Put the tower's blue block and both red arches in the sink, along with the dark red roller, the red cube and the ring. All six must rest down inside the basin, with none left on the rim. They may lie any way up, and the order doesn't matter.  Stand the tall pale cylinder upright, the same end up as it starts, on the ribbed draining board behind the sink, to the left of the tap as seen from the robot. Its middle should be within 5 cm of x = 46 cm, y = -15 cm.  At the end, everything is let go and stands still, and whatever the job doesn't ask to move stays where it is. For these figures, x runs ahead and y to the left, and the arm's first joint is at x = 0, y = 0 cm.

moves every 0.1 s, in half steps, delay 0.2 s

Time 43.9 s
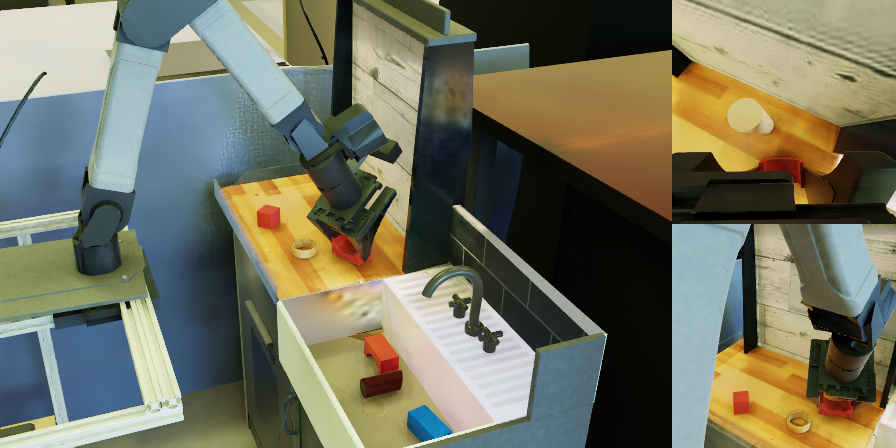C528 R507666534538583541572502430057

R500500498500500500460
R500500500500500500460
R508460501501500490490
R514418505505500480490
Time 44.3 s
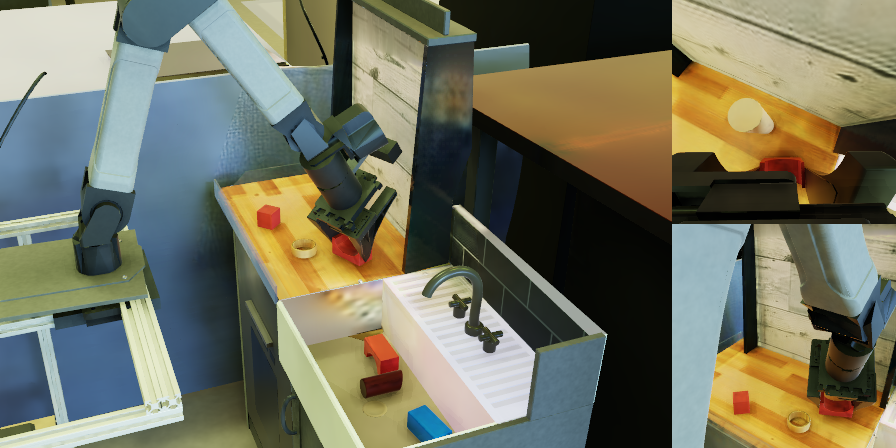C528 R507666534538583541572502430057

R511400489505500480490
R510398473505500482490
R506430445503500490490
R511454423501500492490
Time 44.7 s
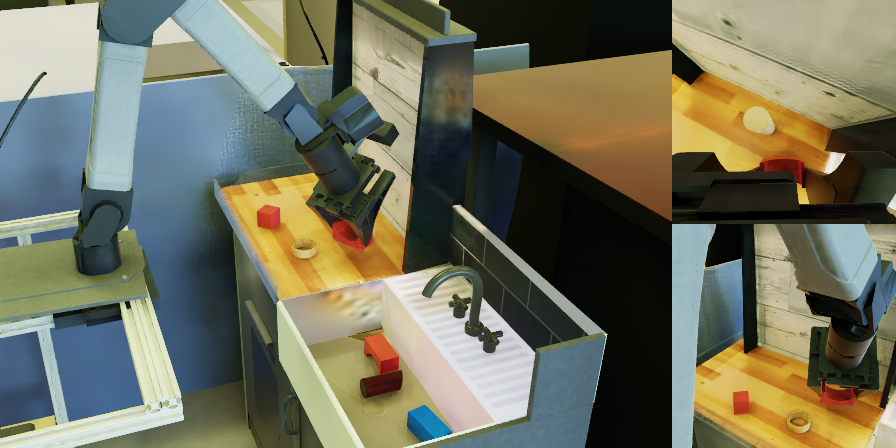C528 R506656533541581542572499431057

R513466427501498490490
R517472431503496488490
R517476429503494488490
R517480423501494490490
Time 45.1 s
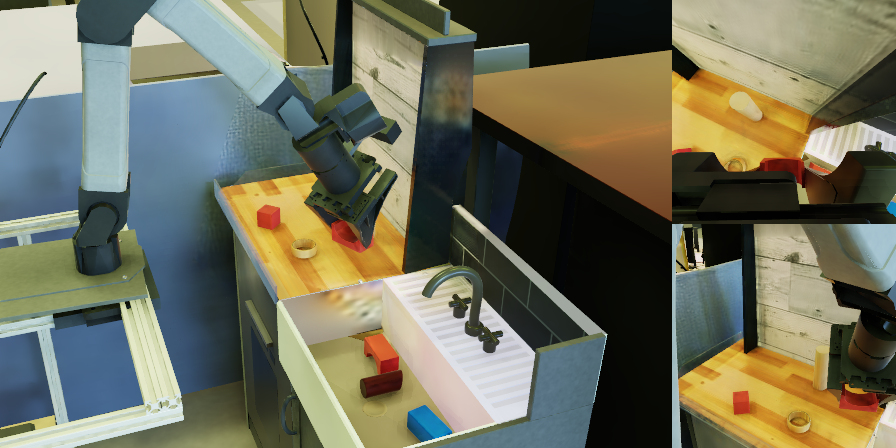C528 R507654521542581541570500429057

R518486421501494490490
R522492420501494490490
R518502421501494492490
R516514421500496496490
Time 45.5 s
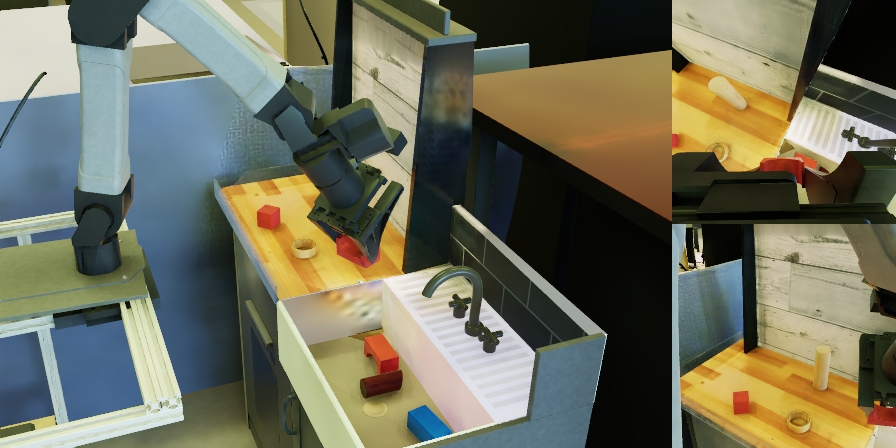C528 R509652507544579542570499428057

R516516421500498496490
R519514422500500496490
R518514421500506498490
R518518419500510498490
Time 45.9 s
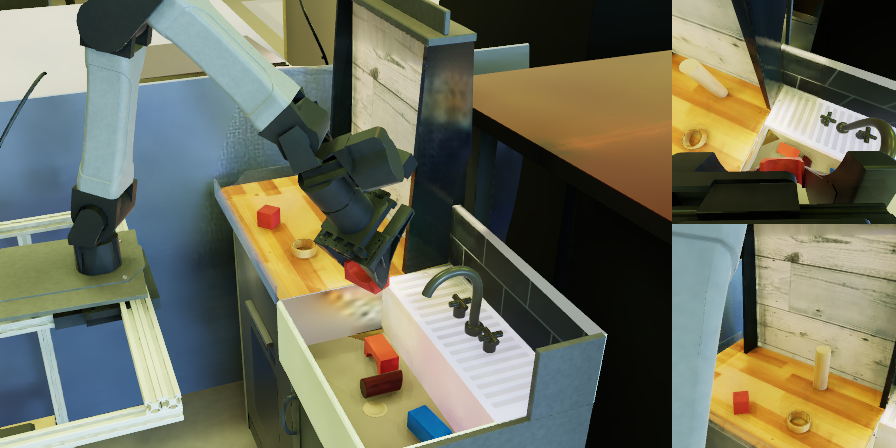C528 R511655493545579541568499427057

R518520419500514500490
R518522419500518502490
R520524418498520502490
R518524419498522502490
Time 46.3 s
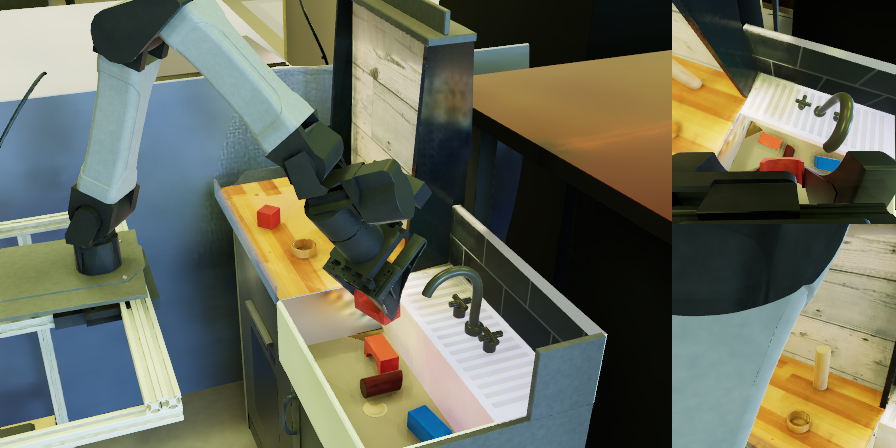C528 R514659479547580537562500422057

R516534419498524504490
R516542419498526504490
R516546421498526504490
R509560431498528506490
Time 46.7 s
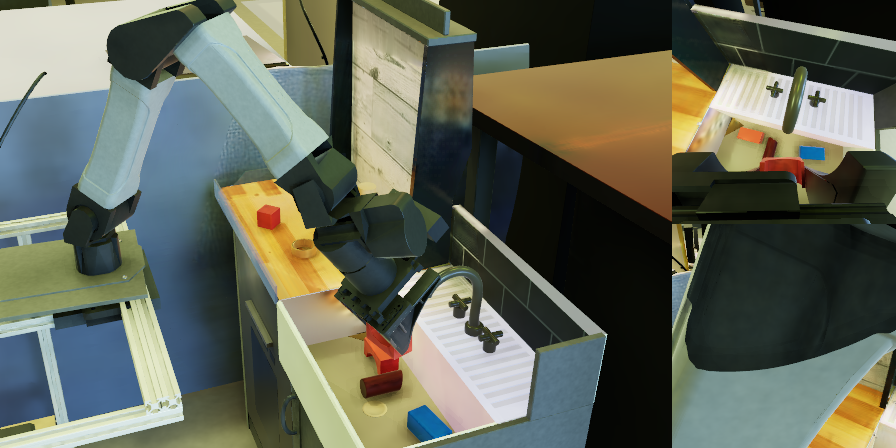C528 R518664467550580533554500416057

R508568439498528506490
R503570452499526508490
R496552466501522508490
R494544472498518506490
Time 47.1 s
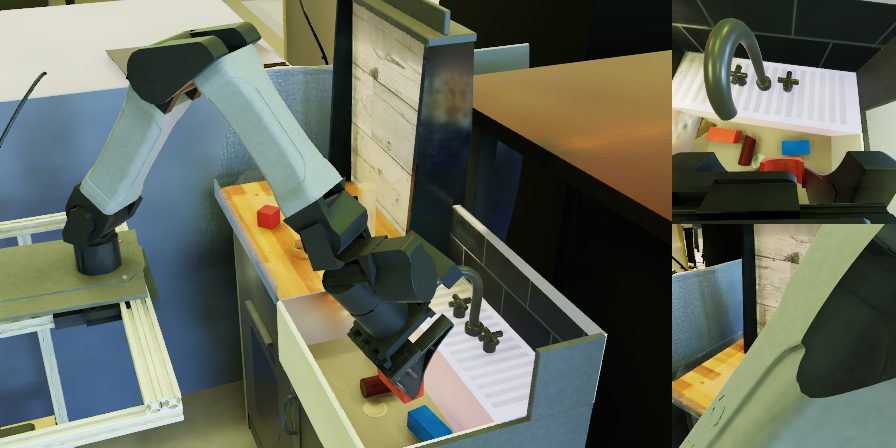C528 R520674459552581527545501411057

R498536476498516502490
R497540480498514504490
R491540485500512506490
R489536485498512506490
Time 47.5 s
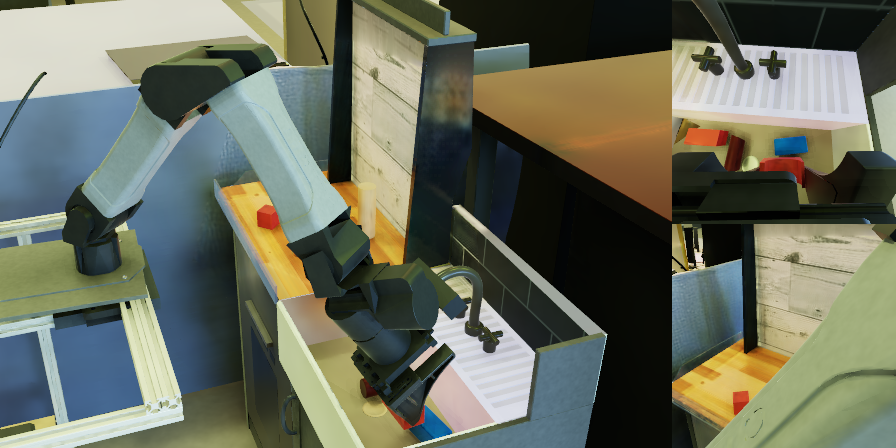C528 R521680457553581525541501409057

R493528482498512504490
R493524482498510502490
R491524485498510504490
R491526485498510504490
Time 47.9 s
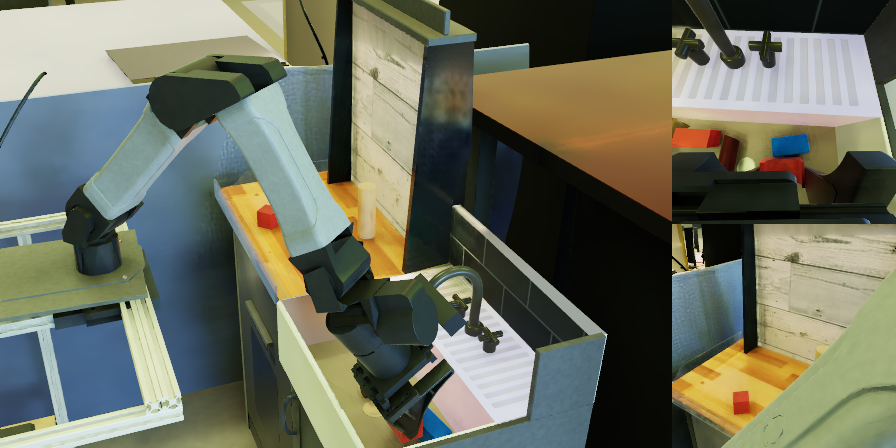C528 R521685456552582524539502408057

R491524487498510504490
R491518487498510504490
R491512489498508504490
R493508488498508502490
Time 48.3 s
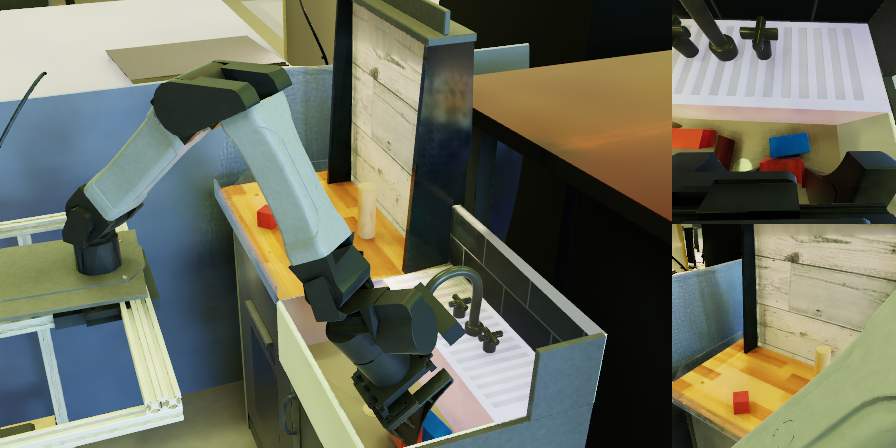C528 R520687456552582523538502407057

R493508488498508502490
R491508489500508502490
R491510489500508504490
R489510493500506504490
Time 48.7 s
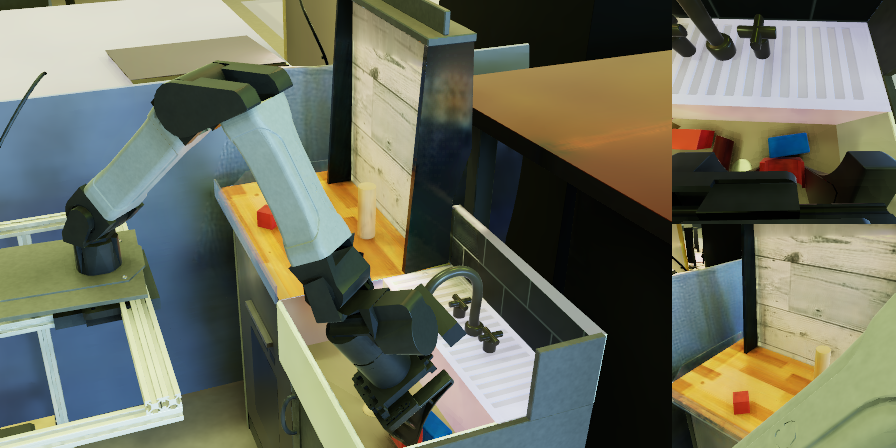C528 R521687455553582522537502407057

R494508494
hold
hold
hold
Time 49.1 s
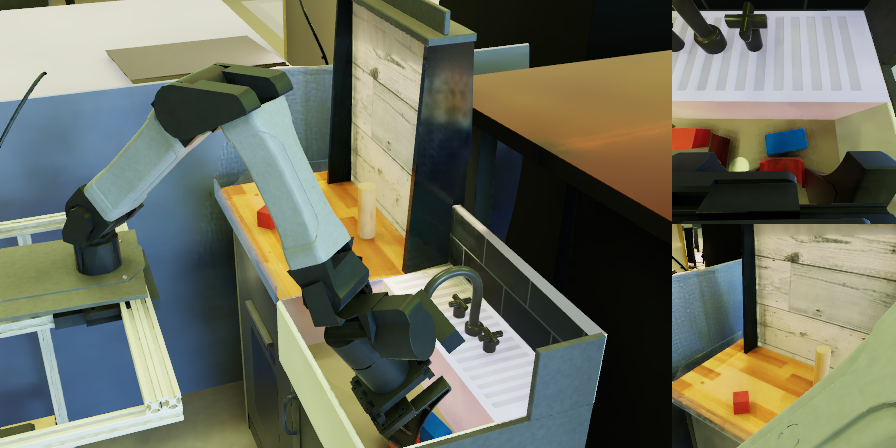C528 R520688454552583521535502406057

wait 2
R500500500500500500518
R500498500500500500518
R500498502500500498518
hold
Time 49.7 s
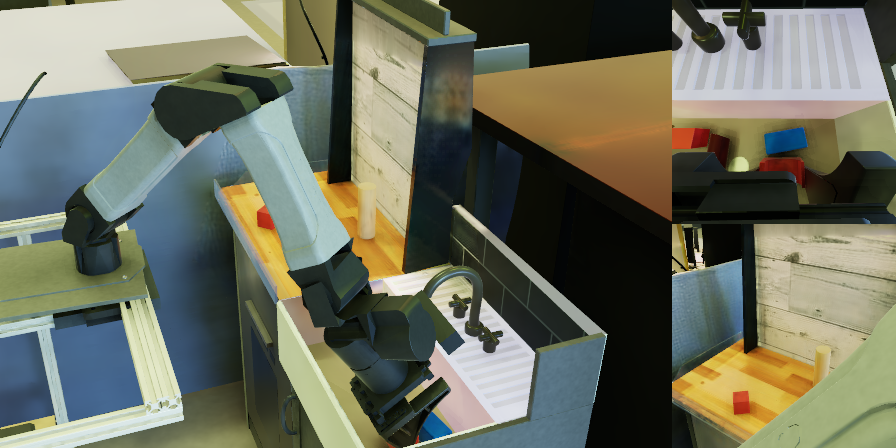C528 R520688454552583521535502406074

hold
R494500504
R494500504
R508462497498500494500
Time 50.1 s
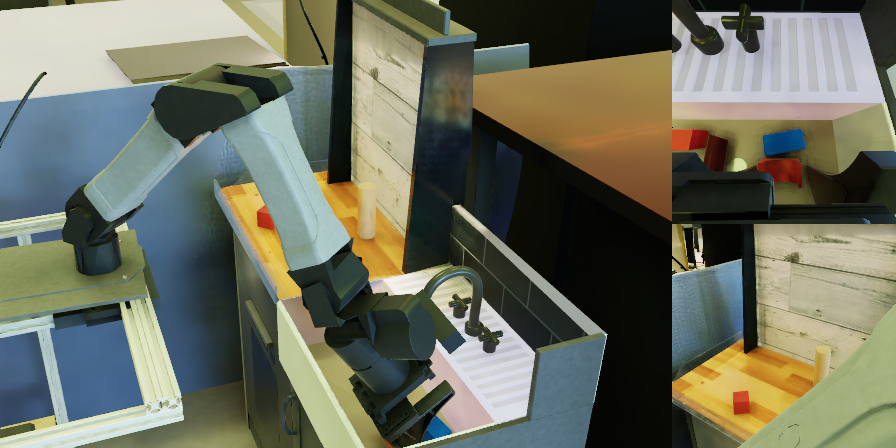C528 R520688454552583521534501406075

R519422489493500488500
R520380495493500488500
R522346498493500486500
R516342521493500486500
R509354543495498486500
R499390566497498488500
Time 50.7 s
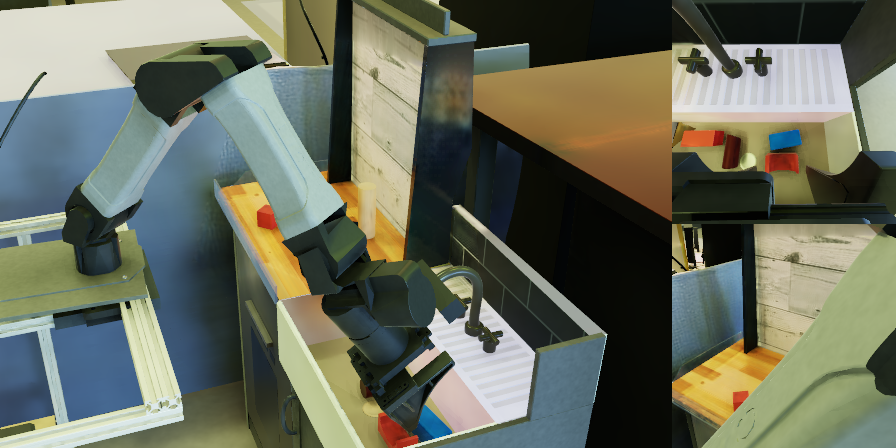C528 R520672454554582519533500406075

R490424585499498492500
R484446591
R490462561
R494462559500502496487
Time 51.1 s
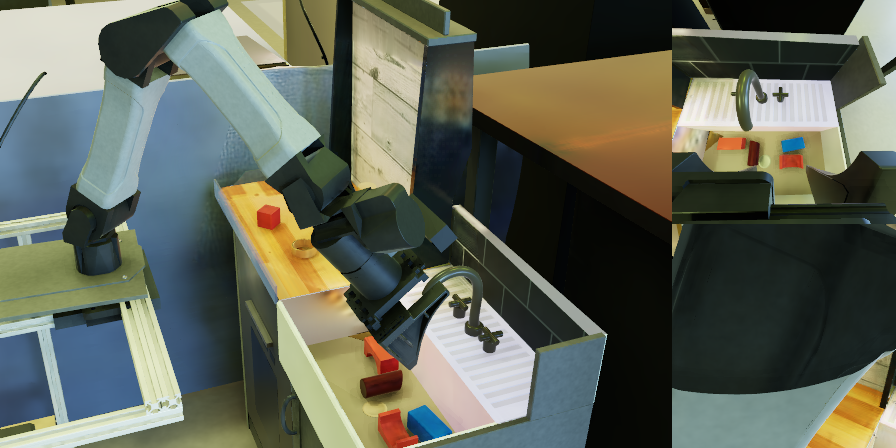C528 R518658465557580520534499406075

R491464567500502494487
R486464585502500494500
R493468567500500494500
R495468565500502494500
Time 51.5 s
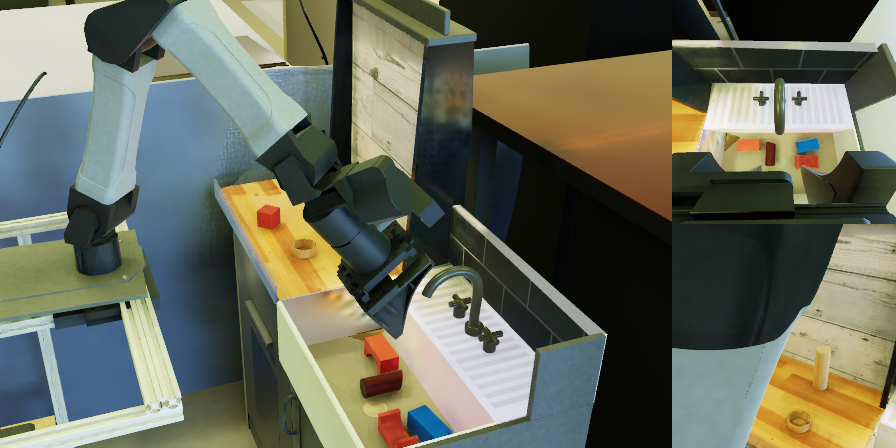C528 R516655475558579521534499406062

R491470569499502492500
R486468587501500492500
R493472565502500494500
R494472563502502494500
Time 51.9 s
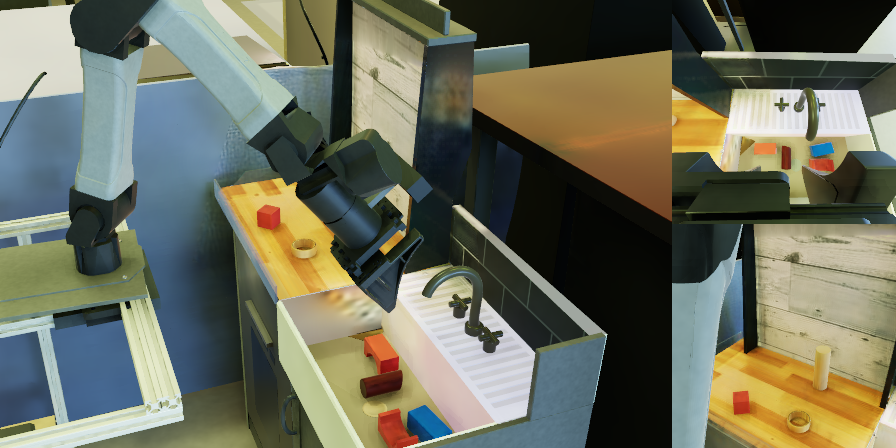C528 R514653486559578521535499406062

R493474569502504494500
R488472589502502494500
R493474567502502494500
R492474561502504494500
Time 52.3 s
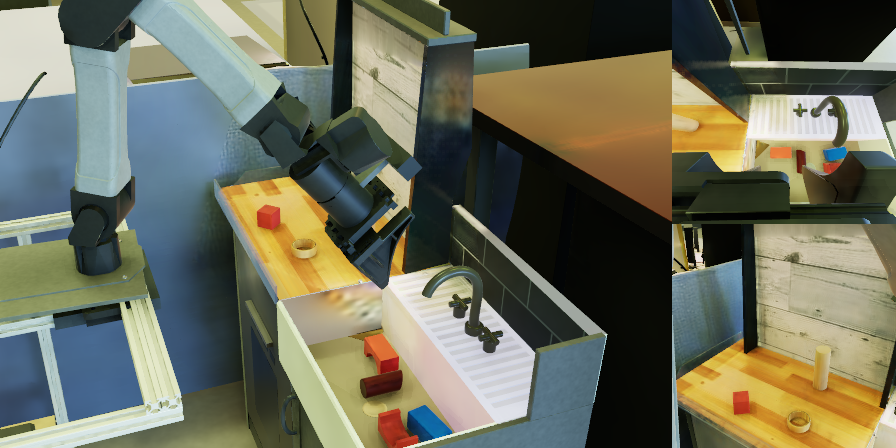C528 R513651498560577523536500407062

R491476567502504494500
R488474585502502494500
R491476565502502494500
R490474561502504494500
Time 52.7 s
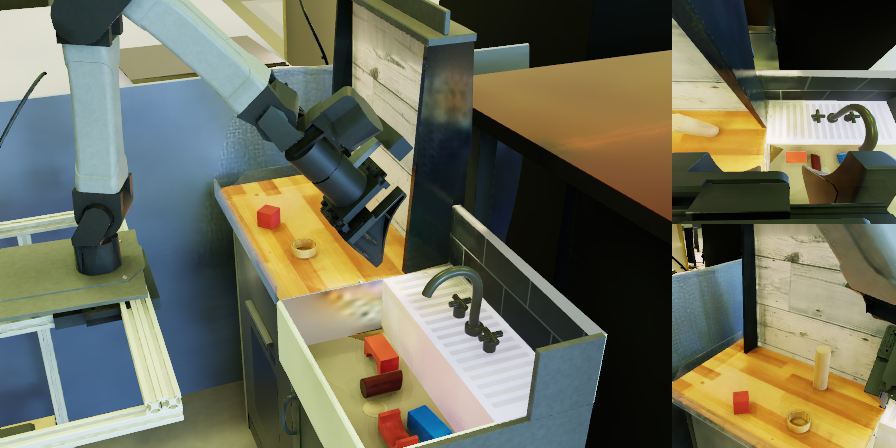C528 R512649509561576524536501407062

R491474565501506492500
R488472585501504492500
R490476561502504494500
R490476557502506494500
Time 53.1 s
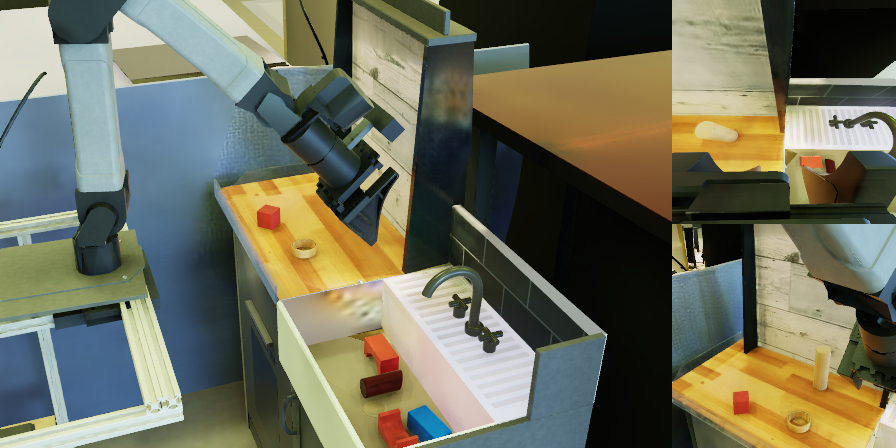C528 R510647520562575525536501407062

R493472565501506492500
R492468579501504492500
R496466562503502492500
R504462552503504490500
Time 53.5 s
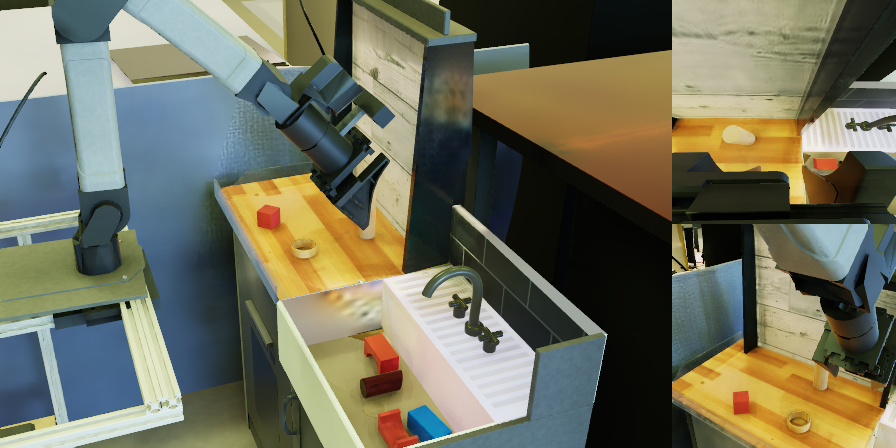C528 R507647531561575524536501407062

R509460547501504490500
R510458551501502490500
R511462547503502492500
R511468537502502494500
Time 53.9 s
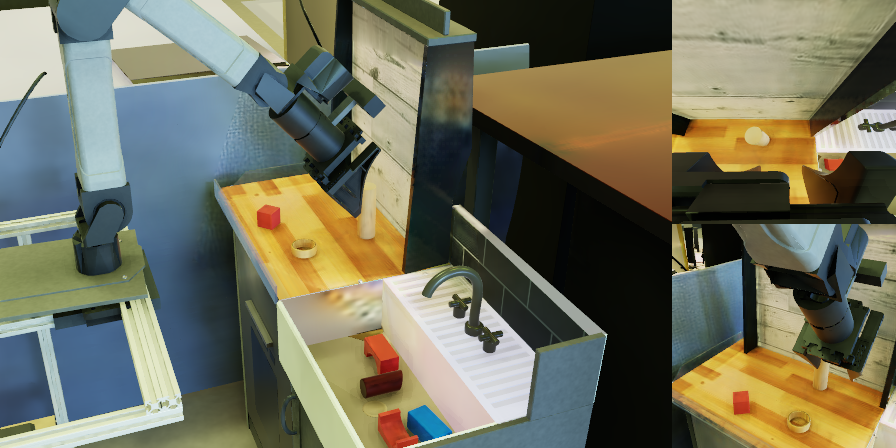C528 R506646538562575524535500406062

R508474533502502494500
R508478533
R506480532
R506480532
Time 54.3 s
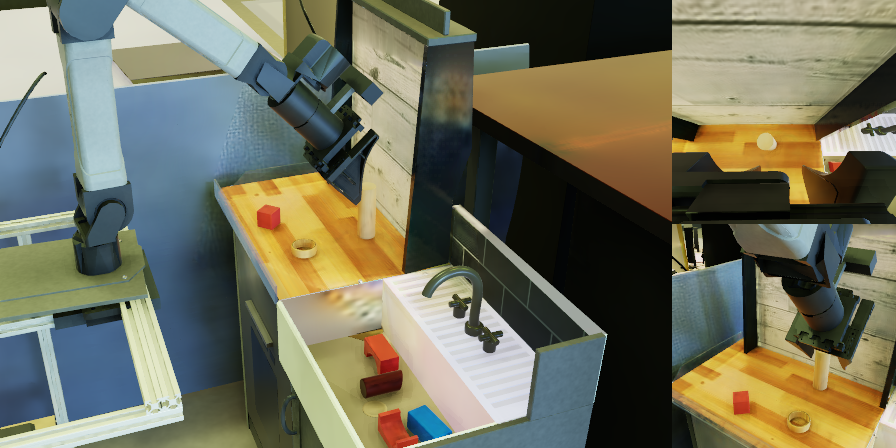C528 R506644541563574523534500406062

R506480532
R508482528
R508482522
R507482518
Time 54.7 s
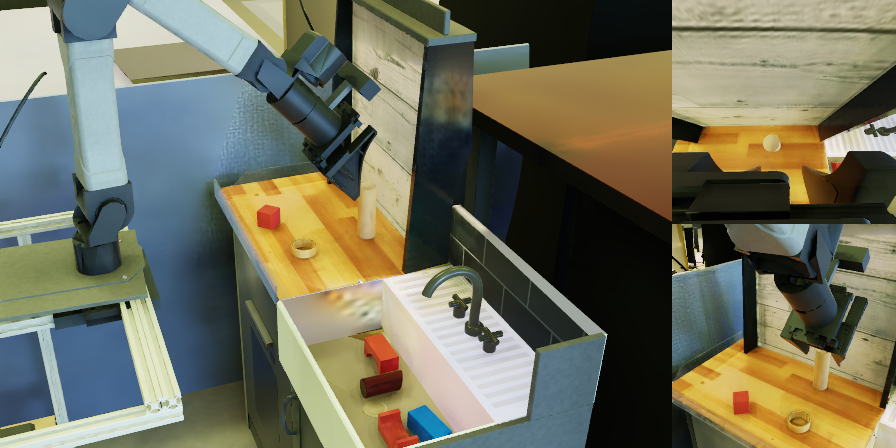C528 R506643544564573523534500406062

R507482516
R507482518
R507482518
R507486514
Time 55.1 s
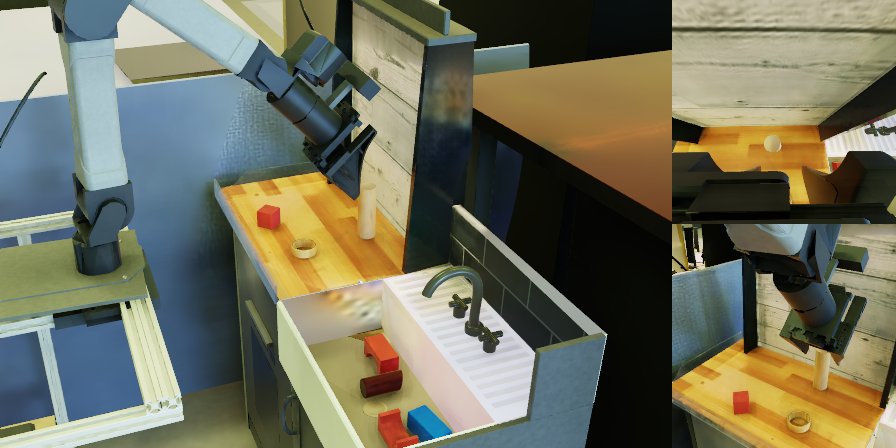C528 R506643544564573523533500406062

R505492508
hold
hold
hold
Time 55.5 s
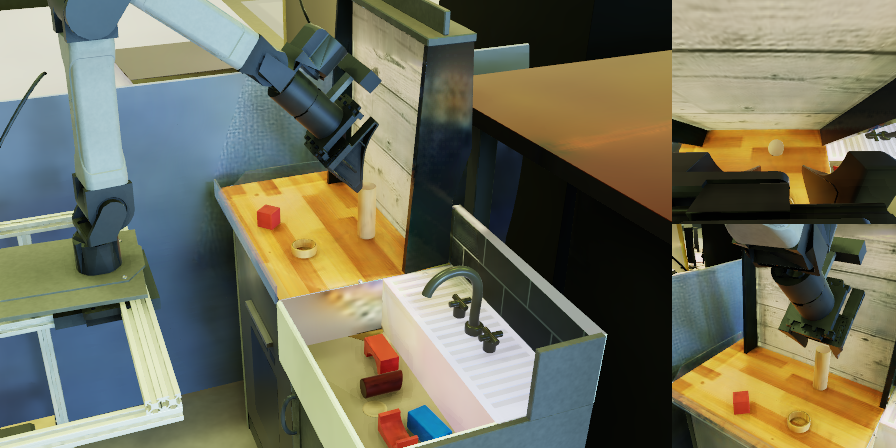C528 R507641546565572524534500406062

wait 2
R507522508
R513540515
R513552517
R509548513
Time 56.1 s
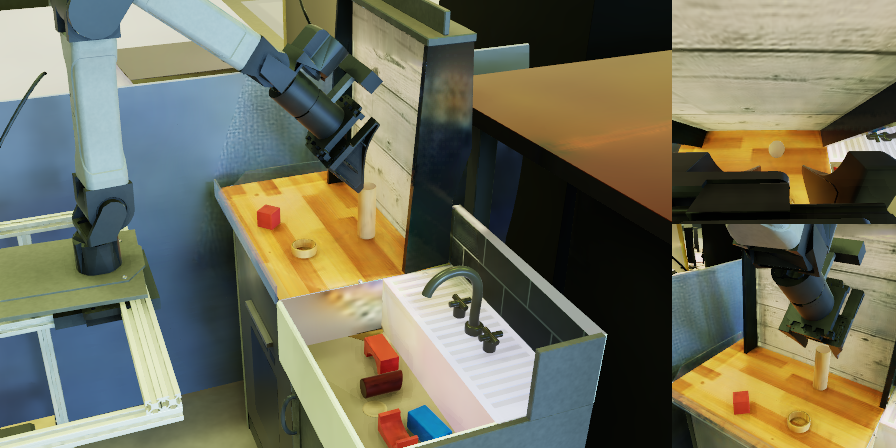C528 R508643547565572524534500406062

R505536508
R506530504
R508524503
R510520503
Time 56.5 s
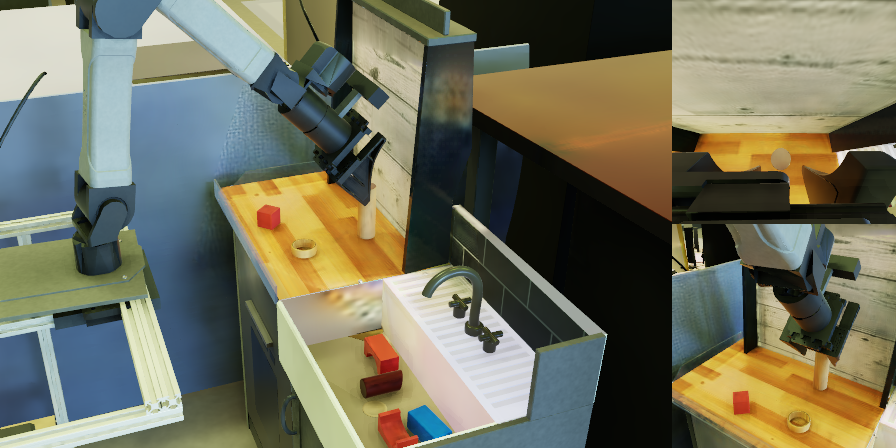C528 R510650550565572524535500406062

R512514503
R516508505
R518506505
R516508503
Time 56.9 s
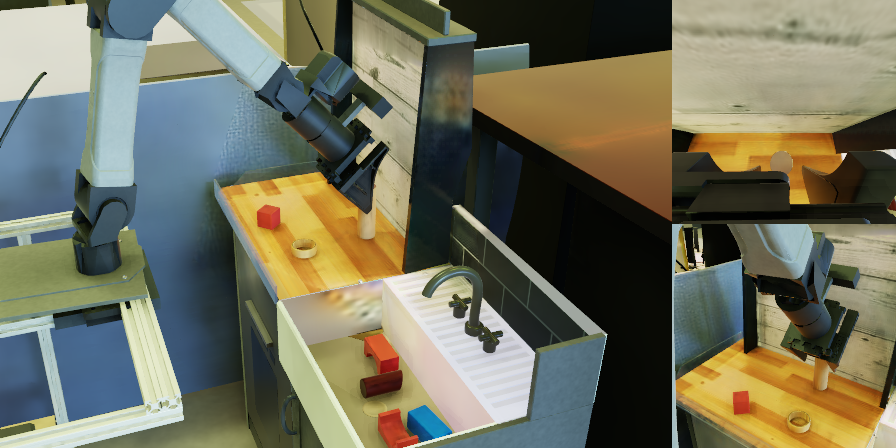C528 R511653550564573523535499406062

R510506501
R508502499
R506498498
R508496497
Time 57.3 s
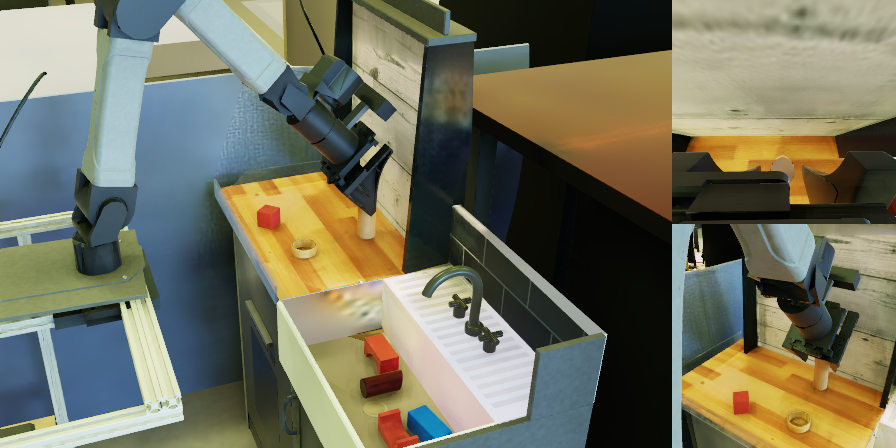C528 R513654551564573523535499406062

R506498498
R506496498
R504498498
hold
hold
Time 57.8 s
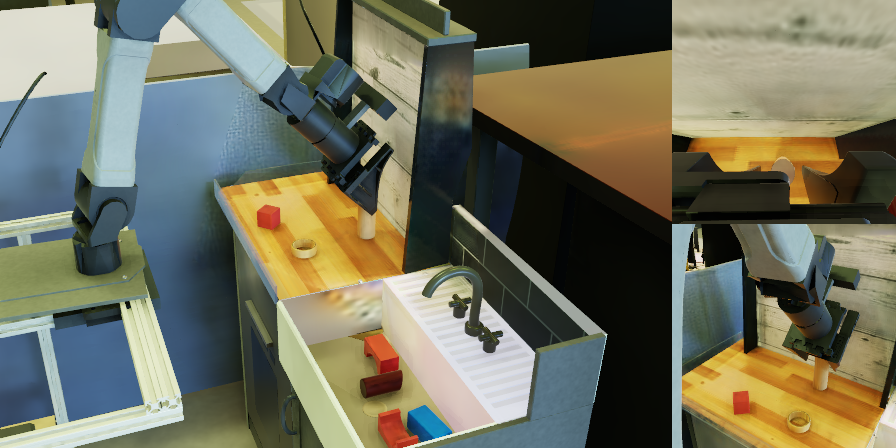C528 R513654551565573524535500406062

R500500500500500500460
R500500500500500500460
R500500500500500500460
R500500500500500500473
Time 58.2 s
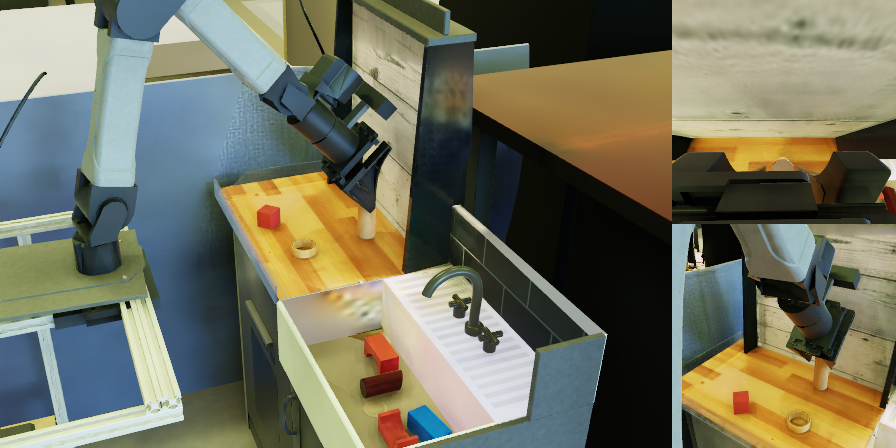C528 R513654551565572524535500406027

R500500500500500500475
R500500500500500500475
R500500500500500500475
R502458500506500494490
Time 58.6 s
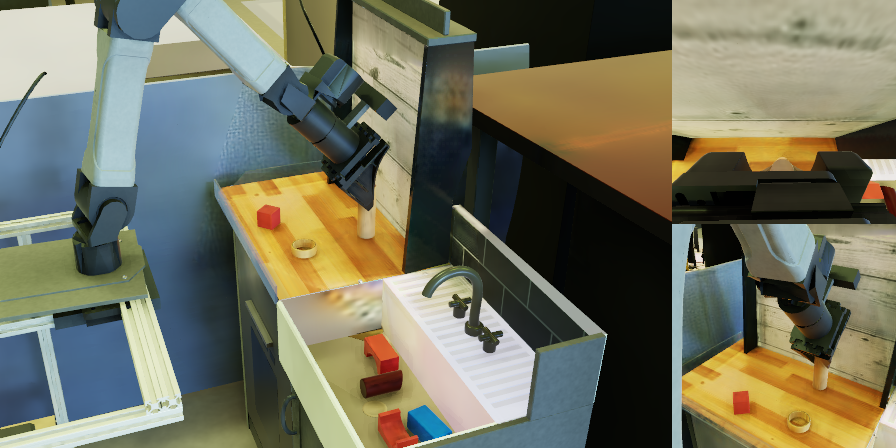C528 R513654551565572524535500406026

R504416502509500485490
R495392488509500485490
R492378474509500485490
R496398450507500489490
R503422434505498492490
R505440431504496494490
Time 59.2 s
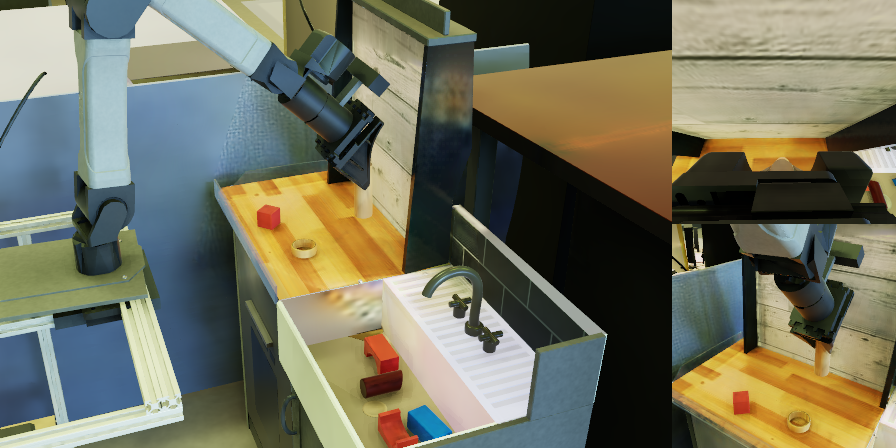C528 R511640547568569524533501406026

R501454430502494496490
R501464428502492496490
R503470424502492496490
R502478422500494498490
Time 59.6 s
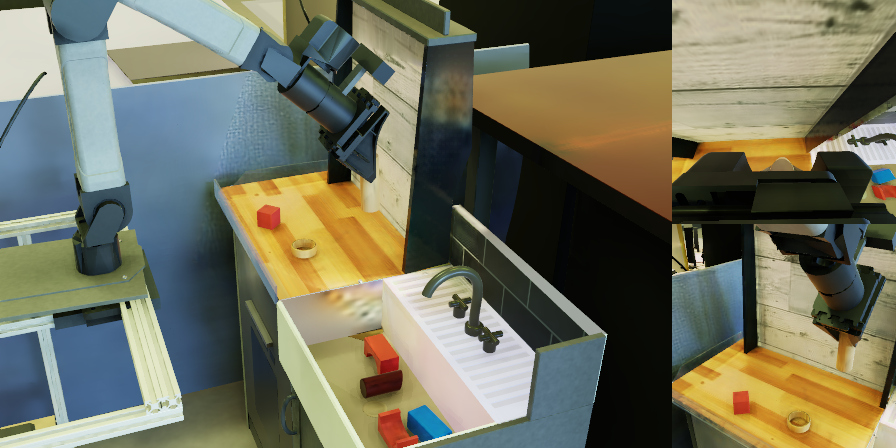C528 R514633534570568523530501405026

R500488422500496500490
R503490424500500502490
R513494425500508502490
R523496428498514502490
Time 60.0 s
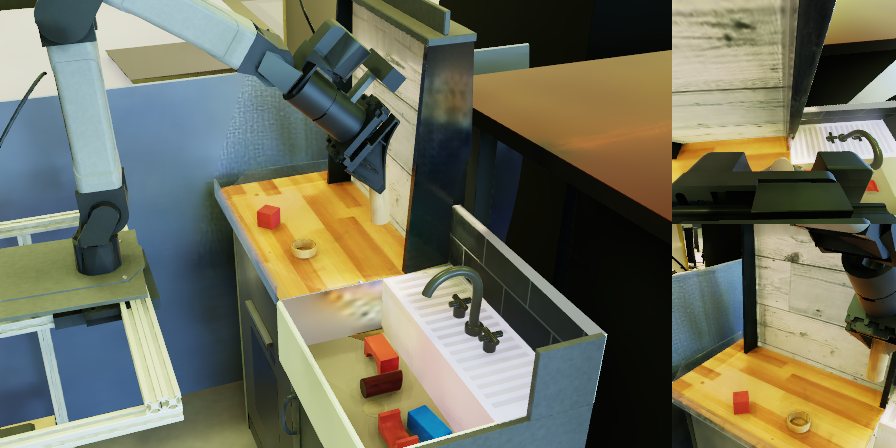C528 R516633519570569521527502404026

R534496435498516500490
R546514447498520504490
R555528454496524506490
R550526464498524506490
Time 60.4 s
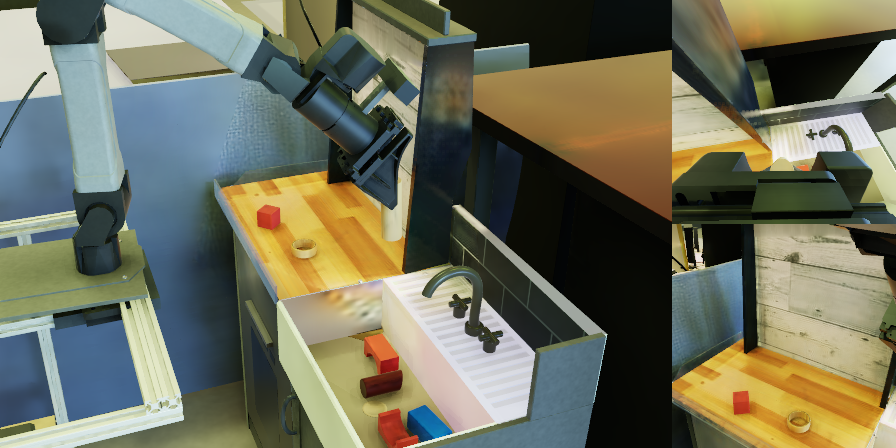C528 R521633509571570514518502402026

R552532472498524504490
R557536480498524500490
R557540484498522500490
R535534489498518502490
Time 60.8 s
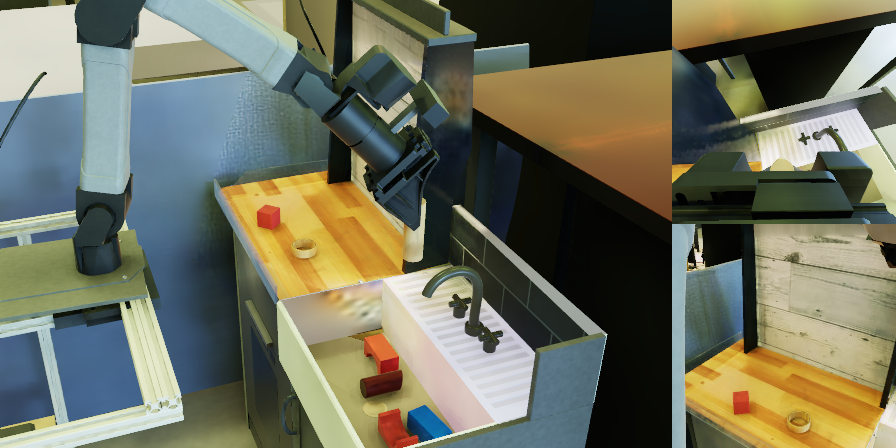C528 R531639505569572506508501400026

R522530492500512502490
R518524495500508498490
R516526497
R510528497
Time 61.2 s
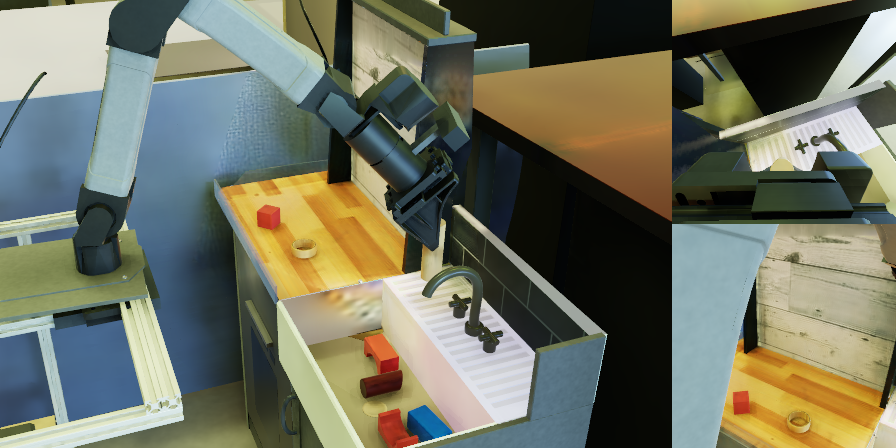C528 R536646504569573502502500400026

R504528498
R502526498
R500526498
R498526498
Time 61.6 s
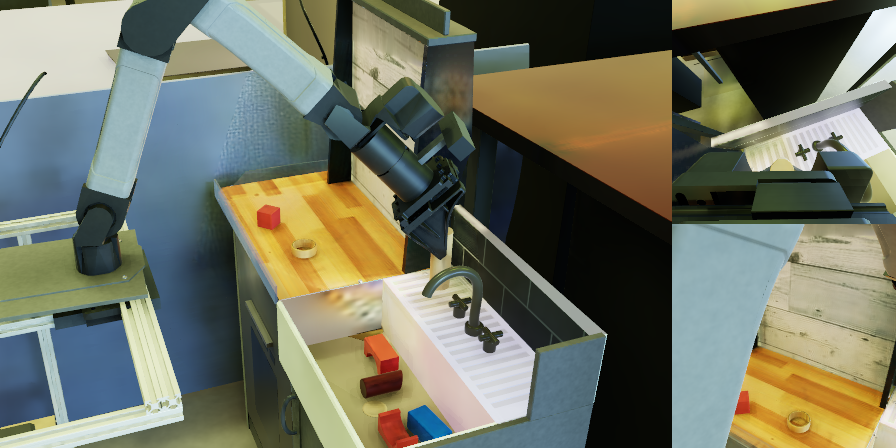C528 R538649504570572501502500400026

R498526498
R496526498
R494520498
R492516499
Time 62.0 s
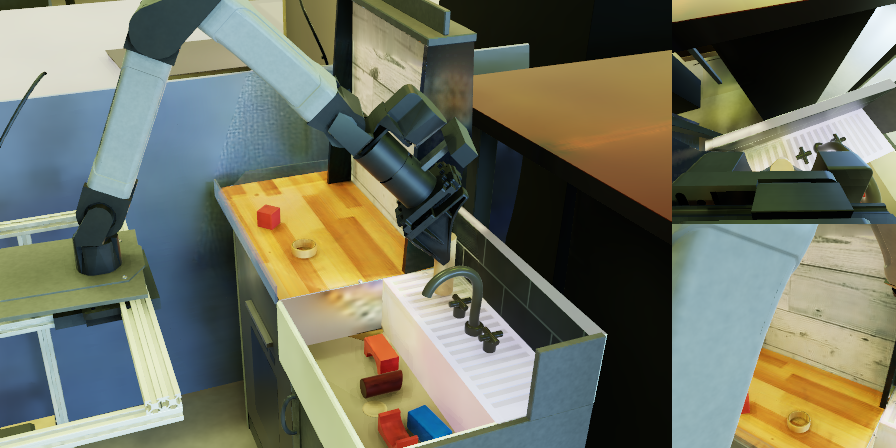C528 R539652504570571501501500400026

R492512499
R492512499
R492512499
R492512499
R490512499
R492510501
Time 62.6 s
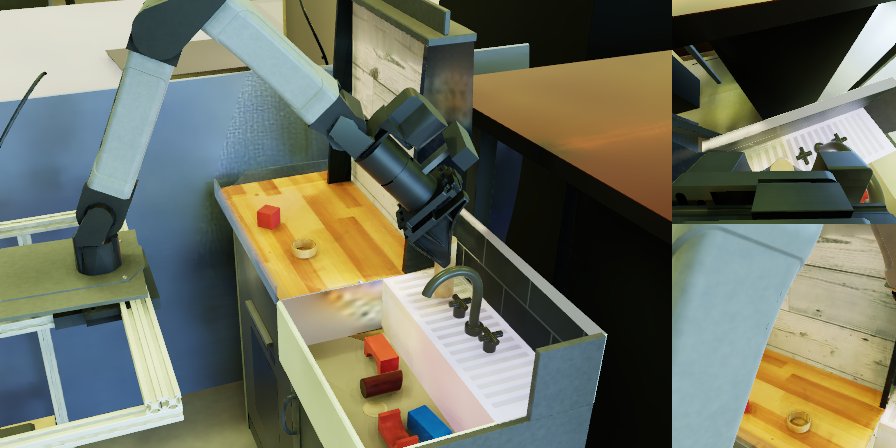C528 R539652504570572501501500400026

R492510501
R492510501
R492508503
R494506502
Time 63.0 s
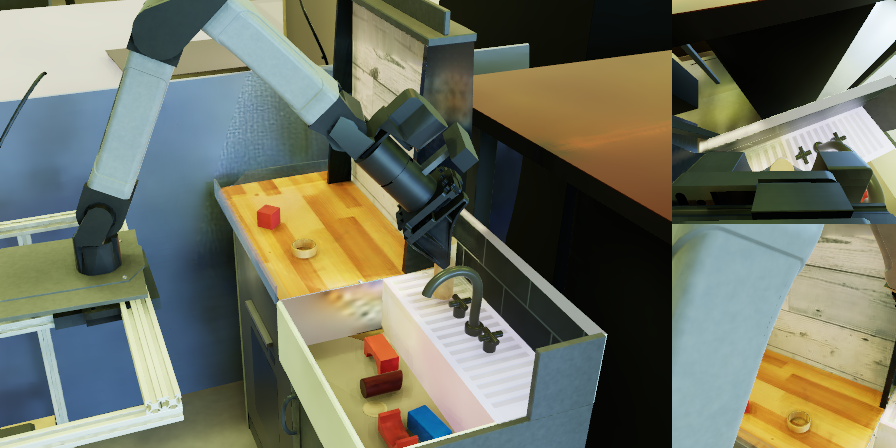C528 R539653503569572500500500400026

hold
hold
hold
hold
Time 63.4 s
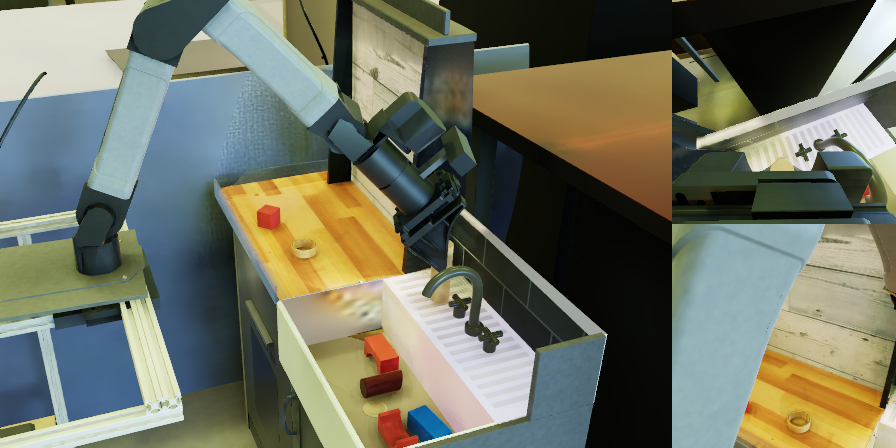C528 R538654504569573500500500400026

R500498502500500500524
R500498502500500500524
R502498500500500500523
hold
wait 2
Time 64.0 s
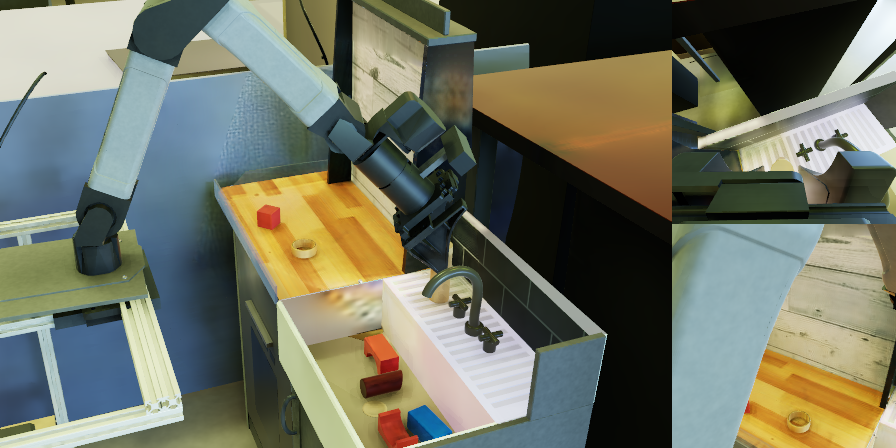C528 R538654504569573500500500400051

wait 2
R502456500501500492500
R504414500501500484500
R476386500501500482500
R450364502501500482500
